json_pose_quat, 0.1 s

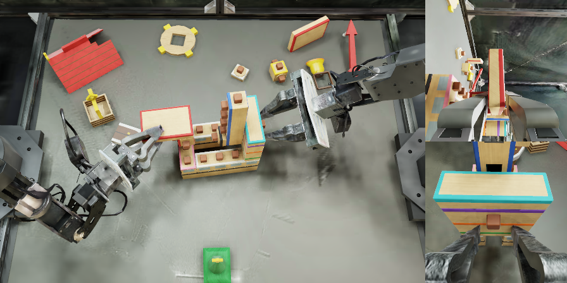R 68 -87 110, -11 77 -63, 99 15 2, 35. L 41 114 133, 80 -60 0, 2 2 100, 15. Camera -267 12 839, 38 0 -92, 1 -100 0
{"right": {"position": [0.068, -0.087, 0.110], "rotation": [0.321, -0.586, -0.687, -0.286], "gripper": 0.035}, "left": {"position": [0.041, 0.114, 0.133], "rotation": [0.636, 0.629, 0.323, 0.308], "gripper": 0.015}}

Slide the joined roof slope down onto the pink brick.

{"right": {"position": [0.066, -0.089, 0.105], "rotation": [0.324, -0.589, -0.686, -0.277], "gripper": 0.034}, "left": {"position": [0.044, 0.111, 0.130], "rotation": [0.630, 0.633, 0.318, 0.318], "gripper": 0.000}}
